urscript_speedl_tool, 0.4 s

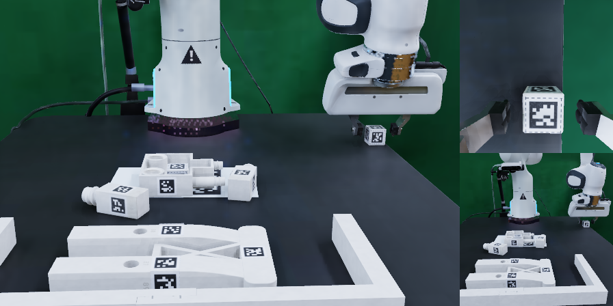R 264 248 959, -1 97 25, 100 0 5, 55. Camera 277, 0 29 96, 100 0 0

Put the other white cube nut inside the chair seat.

speedl(in_tool([0.000, 0.000, 0.000, 0.00, 0.00, 0.00]), a=5)
rq_move(213)
